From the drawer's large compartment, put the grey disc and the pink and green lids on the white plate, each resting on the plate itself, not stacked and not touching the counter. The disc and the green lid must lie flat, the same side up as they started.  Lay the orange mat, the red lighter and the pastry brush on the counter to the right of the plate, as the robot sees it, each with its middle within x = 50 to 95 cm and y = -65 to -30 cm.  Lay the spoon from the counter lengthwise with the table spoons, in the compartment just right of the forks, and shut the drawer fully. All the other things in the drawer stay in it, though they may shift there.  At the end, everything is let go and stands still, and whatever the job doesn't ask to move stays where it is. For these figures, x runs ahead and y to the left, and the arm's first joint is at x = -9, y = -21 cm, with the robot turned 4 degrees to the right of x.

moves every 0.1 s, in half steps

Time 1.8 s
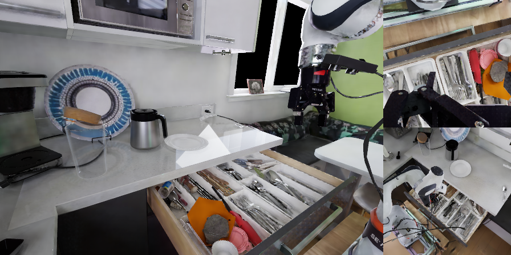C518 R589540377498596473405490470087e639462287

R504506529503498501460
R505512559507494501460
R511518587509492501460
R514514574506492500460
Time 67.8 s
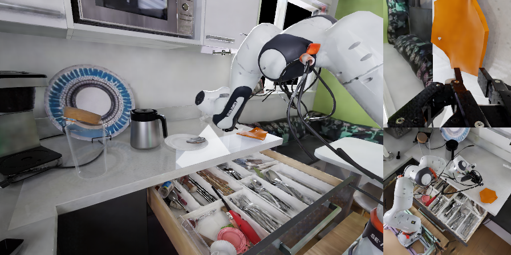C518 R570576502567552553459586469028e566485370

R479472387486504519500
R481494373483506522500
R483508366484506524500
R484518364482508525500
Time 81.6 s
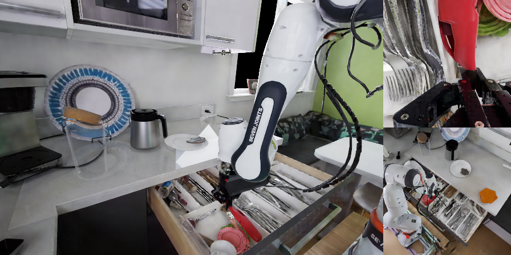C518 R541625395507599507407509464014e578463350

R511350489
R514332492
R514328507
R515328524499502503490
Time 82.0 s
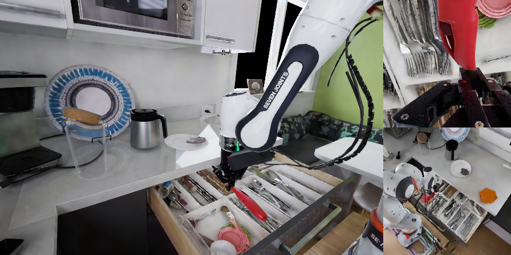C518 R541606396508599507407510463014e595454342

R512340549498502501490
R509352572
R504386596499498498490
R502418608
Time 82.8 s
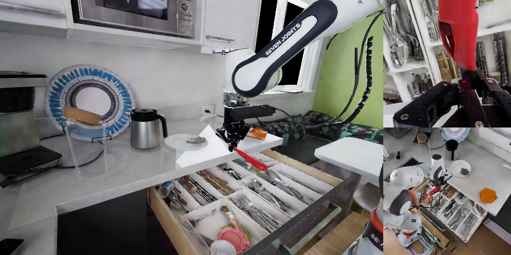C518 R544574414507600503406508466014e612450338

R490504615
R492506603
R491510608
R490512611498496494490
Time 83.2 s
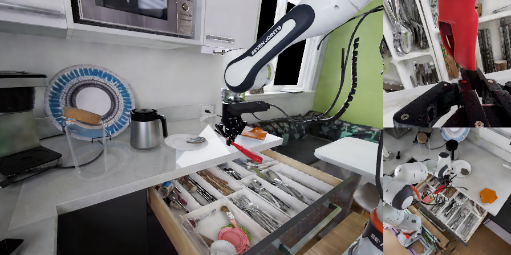C518 R544574424507600502406507466014e606451341

R490512619498496494490
R492514605
R492516610
R491518612498498496490
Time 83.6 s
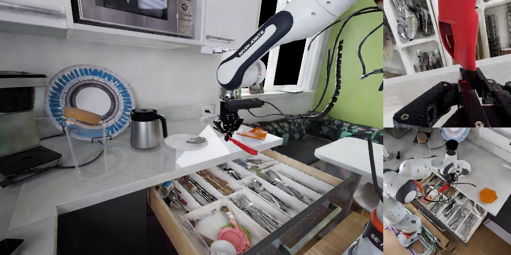C518 R544573436508600500406507466014e598454347

R490518621
R493518607
R494520609498498496490
R493522612498498494490
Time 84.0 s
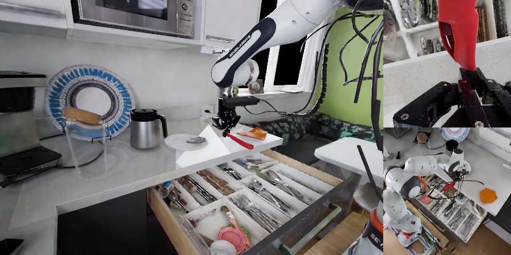C518 R544573449508600499406507466014e591459354

R490522621498498494490
R490522606
R490526611
R491528612
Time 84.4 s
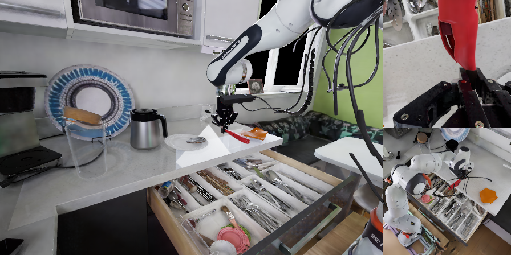C518 R544573461509600498406508467014e585464361

R490528621497496497490
R490528604
R489532607
R488534611
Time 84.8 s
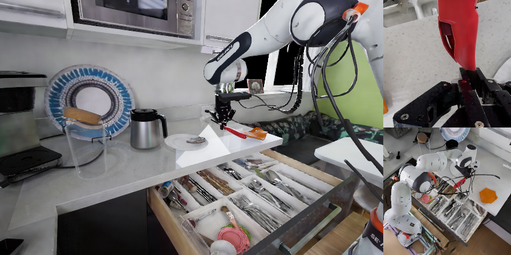C518 R544573473510599497406509467014e581472369

R488536620497496497490
R490536604
R491546608
R490556611496498500490
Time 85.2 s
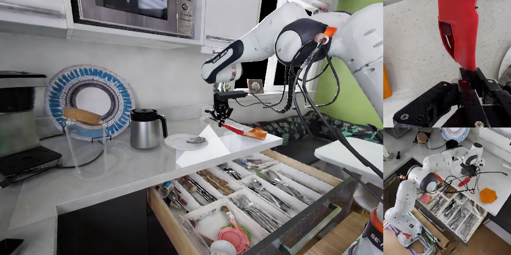C518 R544573485511599495406509467014e579482378

R491558608
R492576590
R493588570
R493592551
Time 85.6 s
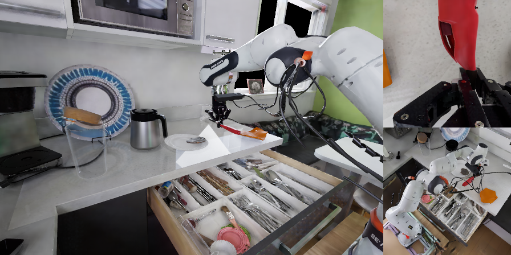C518 R544578495512599494406509467014e578494387

R494580537
R495570528
R497560525
R499556522
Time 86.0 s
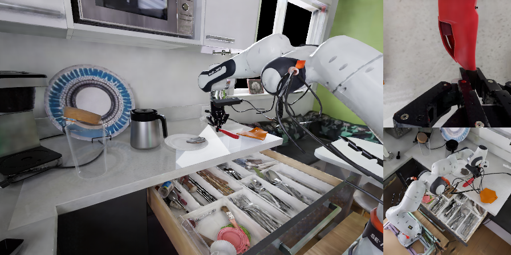C518 R543584496513599494406510466014e578499389

R500554522
R500554522
R500556522
R499558524
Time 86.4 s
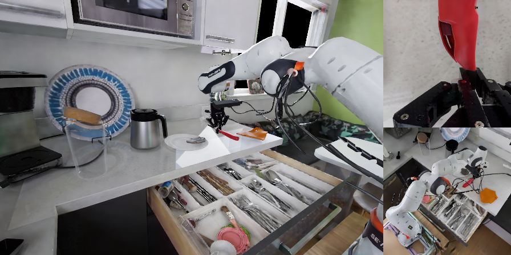C518 R543586496513599493406510466014e577500390

R499556524
R499552524
R499546524
R499542524504498505490
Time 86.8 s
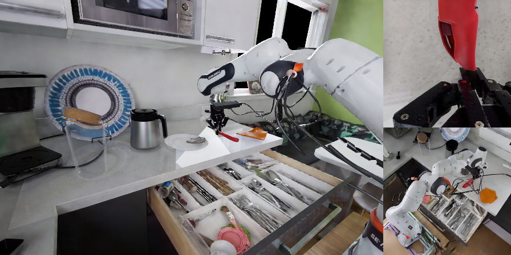C518 R543588496513599493406510466014e577501390

R499540524504498505490
R502536521
R501530517
R500524515
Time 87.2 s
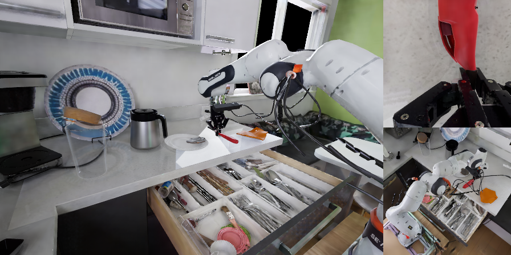C518 R543590497513599494406510466014e577502390

R499522513
R499522513
R499524513
R499524513
R500524515
R500524515
R502524514
R502524514
R501524513
R501524513
R501524513
R501524513
R501524513
R501522513
R501516508
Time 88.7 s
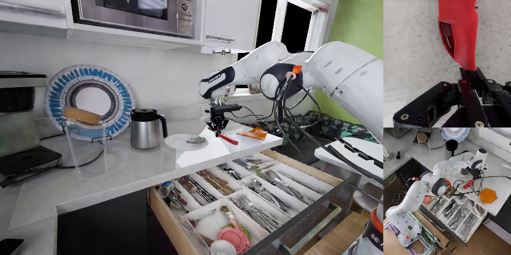C518 R543593498512599494407509466014e578503391

R499508507
R497500503
R494498502
R496498502
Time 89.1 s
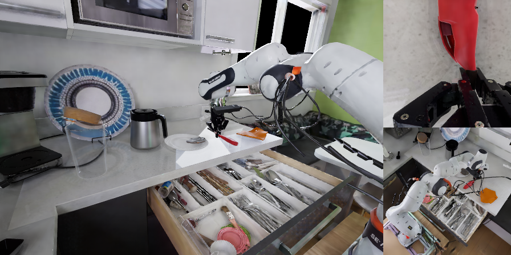C518 R543593498512599495407509466014e578504392

hold
R498500501500500500516
R498500501500500500516
R498500501500500500515
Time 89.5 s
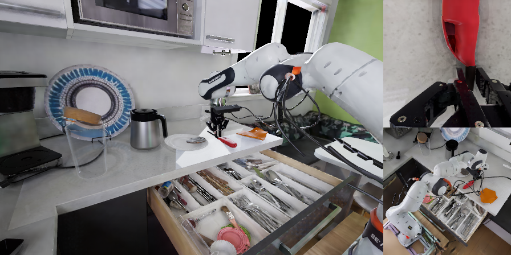C518 R543593498512599495407509465026e578504392

R498500501498500501507
hold
hold
hold
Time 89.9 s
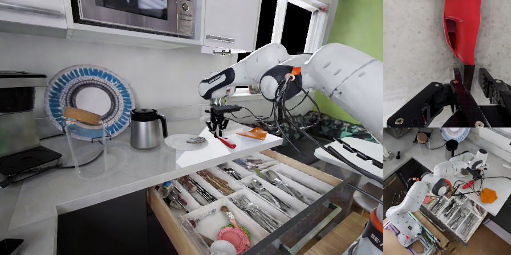C518 R543593499511599495407509466030e578504392

hold
R500500496
R502500495
hold
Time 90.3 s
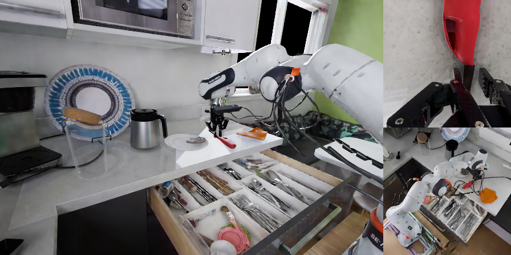C518 R543593499511599494407508465030e578505392

hold
hold
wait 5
R500464496
R499430492
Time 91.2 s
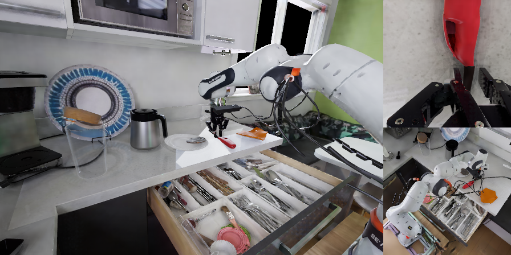C518 R543592499511599494407508465030e578504392

R498424464500490500500
R499428435502482499500
R504448416502478499500
R508472395501474497500
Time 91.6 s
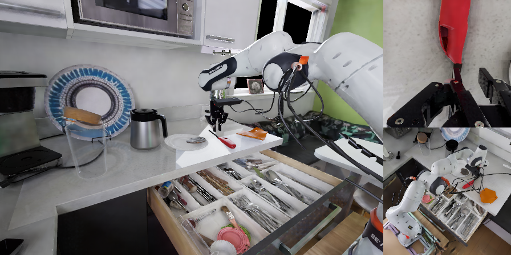C518 R540583494509599495409506458030e578495387

R511488382501472497500
R516498374503470497500
R518500395503476497500
R520498392504474498500
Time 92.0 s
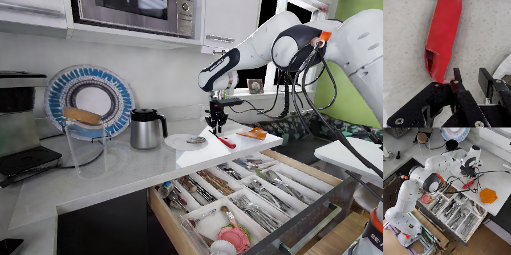C518 R539582482510599495415506447030e578482378

R518496388504472500500
R517496382504470500500
R517494402504476500500
R516492398504476500500
